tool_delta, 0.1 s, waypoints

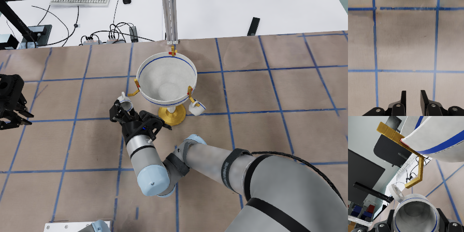R -208 587 318, -43 26 87, 58 82 4, 56. L -474 508 239, 0 100 0, 3 0 -100, 22. Camera 814, -5 91 42, 100 5 0

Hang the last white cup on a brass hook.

R504504499500500500460 L500500500500501501501
